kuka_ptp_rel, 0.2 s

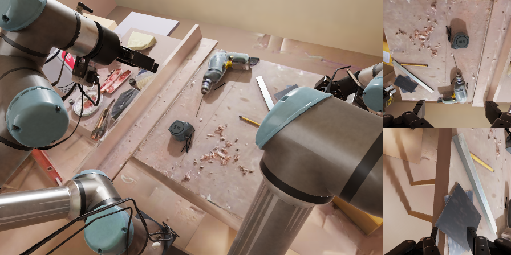R joints 80 -48 83 -109 -47 -22, 693 -35 36, -8 71 -70, -7 70 71, 45. L joints 73 -127 112 -102 -81 -16, 369 298 412, 48 1 -88, -1 100 0, 87. Camera 91 -192 846, 32 50 -81, 54 -80 -27

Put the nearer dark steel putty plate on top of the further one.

R: PTP_REL {A1 -0.49, A2 -0.68, A3 -0.71, A4 2.04, A5 -0.03, A6 -0.70}
R: GRIP(86.1)
